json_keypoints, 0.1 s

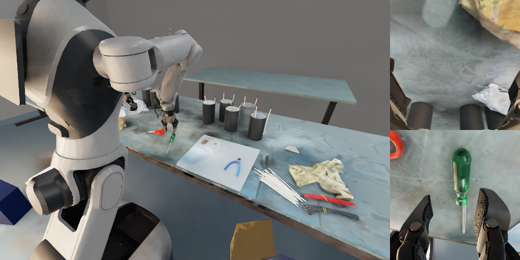R 378 -29 56, -1 0 -100, 37 -93 -1, 51. L 368 330 129, -1 1 -100, -6 100 1, 119. Camera -315 -642 592, 73 46 -50, 52 -85 -1
{"right": {"points": [379.3, -29.7, 175.5, 365.0, 3.6, 55.8, 391.1, -62.2, 55.3]}, "left": {"points": [369.2, 329.3, 249.0, 363.8, 399.6, 129.5, 372.5, 260.6, 128.5]}}

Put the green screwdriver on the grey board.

{"right": {"points": [380.7, -30.4, 175.6, 366.8, 2.9, 55.7, 393.4, -63.8, 55.5]}, "left": {"points": [370.3, 341.7, 256.1, 364.3, 411.6, 136.0, 375.3, 271.4, 136.2]}}
